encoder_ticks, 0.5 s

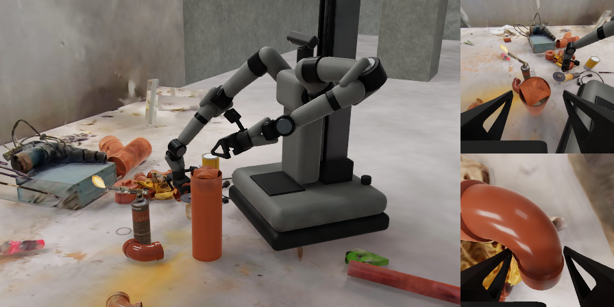R joints -44 28 -75 -38 -120 -47 9, 375 -373 32, -7 -17 -98, -30 95 -14, 90. L joints -53 103 -72 -139 58 -6 -21, 359 144 417, 51 -73 -45, -82 -57 0, 89. Camera 891 1625 974, -33 -88 -34, -94 35 0
1547,2371,1193,1619,678,1519,2149,90,1445,3224,1230,465,2713,1979,1812,89

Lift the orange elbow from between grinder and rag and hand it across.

1534,2350,1153,1647,705,1536,2157,90,1445,3224,1230,465,2713,1979,1812,90
